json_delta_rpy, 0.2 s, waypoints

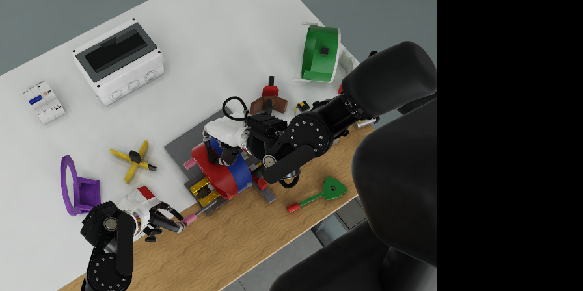R 402 26 180, -10 73 -67, 99 13 0, 14, tips -110 118 150, -123 159 165, -106 114 121, -122 112 104, -143 110 95. L 336 143 100, -39 -84 -38, 76 -6 -64, 15, tips 48 118 186, 51 169 197, 52 125 145, 71 130 131, 93 133 126. Camera 27 244 1173, 36 -22 -91, -52 -85 0

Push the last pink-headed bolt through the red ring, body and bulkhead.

{"right": {"position": {"x": 0.2, "y": 0.0, "z": 0.1}, "rotation": {"roll": 0.0, "pitch": -0.1, "yaw": 0.0}, "grip": 0.00, "thumb": {"thumb_x": -0.5, "thumb_y": -0.8, "thumb_z": 0.1}, "index": {"index_x": 0.0, "index_y": -0.1, "index_z": 0.0}}, "left": {"position": {"x": 1.0, "y": -8.5, "z": 0.4}, "rotation": {"roll": -0.4, "pitch": 0.0, "yaw": -0.3}, "grip": 0.00, "thumb": {"thumb_x": 0.0, "thumb_y": -0.2, "thumb_z": 0.0}, "index": {"index_x": 0.0, "index_y": -0.1, "index_z": 0.0}}}
